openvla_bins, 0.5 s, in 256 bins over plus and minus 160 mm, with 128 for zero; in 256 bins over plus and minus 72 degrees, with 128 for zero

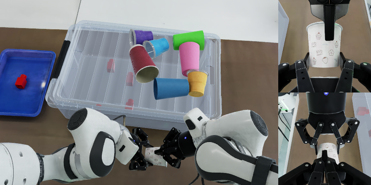R 64 194 896, -66 35 67, 8 -85 52, 0. L 37 219 956, 58 44 69, -8 87 -49, 58. Camera 1033, 0 -51 -86

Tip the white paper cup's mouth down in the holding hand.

129 128 129 128 128 128 0 128 128 129 127 128 128 53
